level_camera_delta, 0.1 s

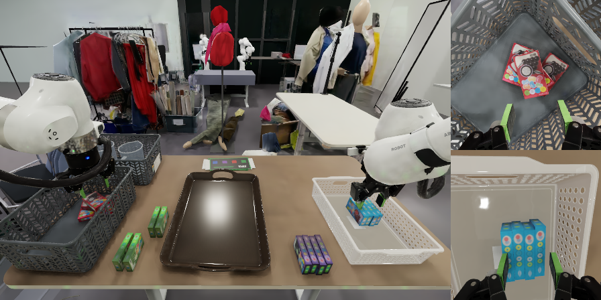R 461 471 465, 14 99 9, 99 -14 1, 58. L -404 420 472, -13 99 11, 66 1 75, 58. Camera 532, 0 51 86, 100 0 0

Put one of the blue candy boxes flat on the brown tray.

R495504500500500500500 L500500500500500500501
